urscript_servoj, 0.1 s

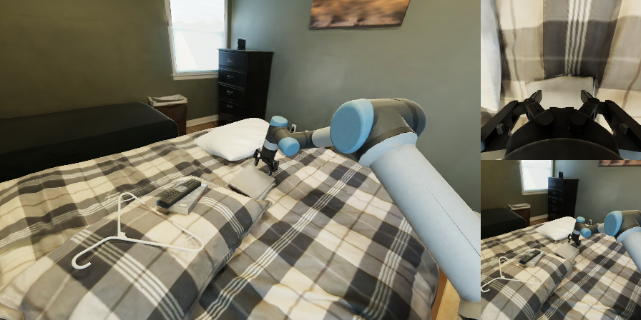R joints -203 -25 56 -131 -84 60, 854 -193 108, 19 2 -98, -97 -13 -20, 85. Camera 260 488 685, 65 -57 -51, -64 -77 5
servoj([-3.5449, -0.4347, 0.9755, -2.2804, -1.4724, 1.0403])
rq_move(0)

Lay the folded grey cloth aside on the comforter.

servoj([-3.5443, -0.4284, 0.9705, -2.2740, -1.4724, 1.0260])
rq_move(120)
